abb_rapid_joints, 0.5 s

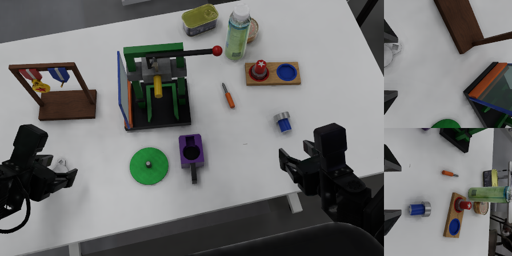R joints 22 -46 15 -125 -50 29 -29, 376 -236 117, 75 13 -65, 17 -98 0, 52. L joints -25 61 -54 -95 51 30 -8, 441 291 58, 46 -35 -81, -61 -79 0, 63. Camera 136 32 900, 39 -6 -92, -16 -99 0
T_ROB_R: MoveAbsJ [21.8,-46.3,14.9,-124.5,-50.4,29.3,-28.5], vmax, fine, tool0;
T_ROB_R: g_MoveTo 51.6;
T_ROB_L: MoveAbsJ [-24.9,60.8,-54.1,-95.4,50.7,30.4,-7.7], vmax, fine, tool0;
T_ROB_L: g_MoveTo 63.1;

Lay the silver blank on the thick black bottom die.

T_ROB_R: g_MoveTo 52.2;
T_ROB_L: MoveAbsJ [-26.5,60.1,-55.1,-91.3,48.1,29.4,-12.2], vmax, fine, tool0;
T_ROB_L: g_MoveTo 64.0;
